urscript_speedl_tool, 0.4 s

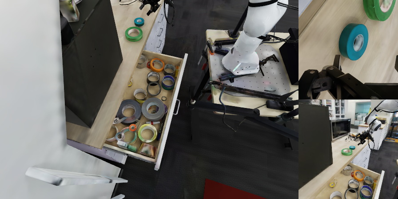R -38 728 1052, -67 65 -35, -56 -76 -34, 77. Camera 798, 0 89 45, 100 0 0

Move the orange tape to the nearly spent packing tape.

speedl(in_tool([0.129, 0.041, 0.042, 0.34, -0.08, 0.01]), a=5)
rq_move(48)
